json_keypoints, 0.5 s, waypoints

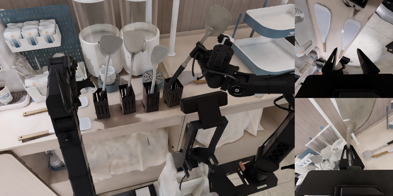R 361 -156 354, 98 -18 2, -14 -82 -55, 8. L 378 357 140, 17 16 -97, -93 -29 -21, 56. Camera -203 197 769, 65 -18 -74, -26 -96 0
{"right": {"points": [242.5, -135.2, 351.7, 362.5, -144.9, 361.6, 358.6, -168.1, 346.1]}, "left": {"points": [357.7, 337.8, 257.0, 342.1, 346.2, 132.4, 413.0, 368.6, 148.2]}}

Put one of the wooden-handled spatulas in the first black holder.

{"right": {"points": [286.8, 6.0, 385.1, 406.4, 7.0, 398.9, 404.9, -12.9, 398.7]}, "left": {"points": [385.3, 405.5, 206.4, 343.1, 451.0, 96.5, 421.2, 457.0, 96.9]}}
